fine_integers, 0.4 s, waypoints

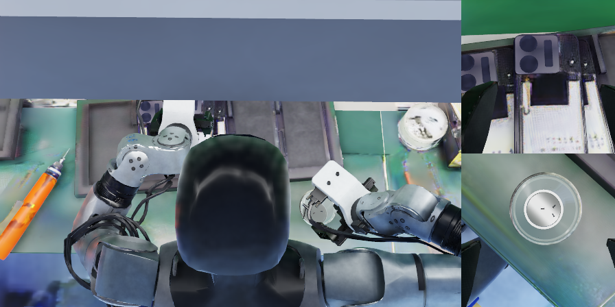R 150 -155 106, 26 29 -92, 73 -68 -1, 81. L 310 103 118, 70 -5 -71, -6 -100 1, 66. Camera -97 8 1044, 34 1 -94, 4 -100 0
15001,-15486,10553,-26847,-11578,-5319,8077,31041,10281,11841,28752,-774,11873,6603

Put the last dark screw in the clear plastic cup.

22817,-14780,9201,-28047,-6553,-9649,8167,31081,10410,11879,28767,-739,11901,6554
